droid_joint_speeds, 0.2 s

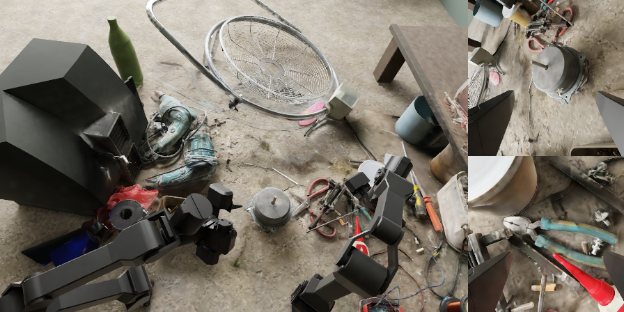R joints -33 93 66 -47 5 24, 282 -431 90, 18 -23 -96, -84 -53 -3, 78. L joints -57 51 46 -30 0 60, 164 -19 219, 45 -68 -58, -70 14 -70, 69. Camera -85 -18 898, 54 2 -84, 7 -100 3

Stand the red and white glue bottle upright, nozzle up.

[-0.02, 0.13, 0.08, -0.25, 0.05, 1.00, 0.10, 0.00, 0.00, 0.00, 0.00, 0.00, 0.00, 0.19]
